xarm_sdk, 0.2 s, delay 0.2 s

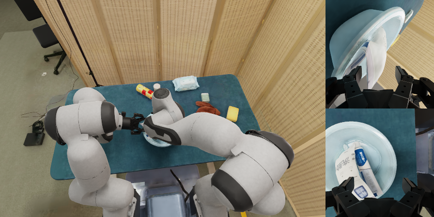R 339 -4 202, 0 0 -100, -100 7 0, 85. L 409 94 129, 5 -94 -34, 61 -24 75, 60. Camera -134 0 1126, 55 -1 -83, -4 -100 -1
right.set_servo_cartesian([339.5, -3.5, 202.3, -180.0, 0.0, -94.1])
right.set_gripper_position(849)
left.set_servo_cartesian([408.9, 94.2, 129.4, 114.5, 34.3, 17.6])
left.set_gripper_position(596)

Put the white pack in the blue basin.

left.set_servo_cartesian([406.7, 144.1, 138.0, 115.3, 34.3, 17.9])
